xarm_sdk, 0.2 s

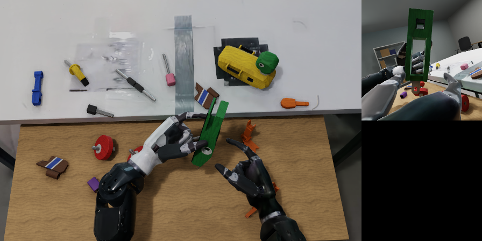R 427 -103 75, 39 88 27, 90 -30 -32, 69, tips 1 88 174, 1 174 186, -13 98 116, -31 103 119, -51 105 116. L 456 -53 140, 4 -80 60, 99 -5 -13, 54, tips 36 82 177, 37 151 185, 37 94 119, 53 96 115, 70 102 111. Camera 126 -17 905, 42 2 -91, 4 -100 0
right.set_servo_cartesian([427.2, -103.0, 74.9, -50.1, -65.0, -61.3])
right.set_gripper_position(665)
right.move_thumb(0.7, 88.2, 173.5)
right.move_index(1.5, 173.6, 185.7)
right.move_middle(-13.1, 97.9, 116.4)
right.move_ring(-30.8, 102.8, 119.0)
right.move_little(-51.4, 104.5, 115.5)
left.set_servo_cartesian([456.4, -53.0, 140.3, -12.2, 51.8, -102.7])
left.set_gripper_position(543)
left.move_thumb(35.6, 81.8, 177.0)
left.move_index(36.8, 151.2, 185.3)
left.move_middle(37.2, 94.0, 118.8)
left.move_ring(53.3, 96.3, 114.8)
left.move_little(70.4, 102.2, 111.4)

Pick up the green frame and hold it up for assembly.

right.set_servo_cartesian([421.8, -90.5, 67.4, -50.0, -62.9, -60.6])
right.set_gripper_position(638)
right.move_thumb(0.7, 87.7, 173.6)
left.set_servo_cartesian([457.8, -52.1, 143.4, -11.7, 51.8, -102.0])
left.set_gripper_position(93)
left.move_thumb(35.6, 81.7, 177.0)
